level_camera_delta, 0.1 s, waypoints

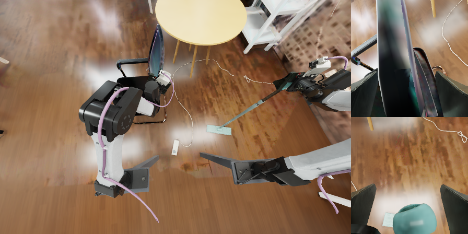R 649 486 365, 2 42 91, 100 -7 1, 86. L -102 539 398, 11 20 97, 87 46 -19, 73. Camera 1452, 2 96 28, 100 -2 0

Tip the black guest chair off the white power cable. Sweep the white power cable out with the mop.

R501482481501501499501 L500501471499499500501
